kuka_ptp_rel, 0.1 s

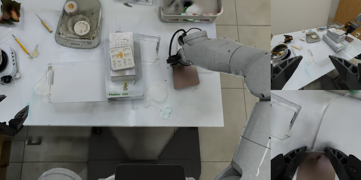R joints -161 70 117 -84 150 24 -15, 494 -157 13, 22 6 -97, 27 -96 0, 57. L joints 142 -59 -167 -128 -33 45 -67, 259 402 247, 74 -33 -58, -40 -92 2, 79. Camera 93 26 1042, 26 0 -97, 1 -100 0

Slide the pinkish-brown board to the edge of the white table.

R: PTP_REL {A1 0.45, A2 -0.46, A3 -0.13, A4 -1.36, A5 1.13, A6 -0.50, A7 -1.13}
R: GRIP(56.6)
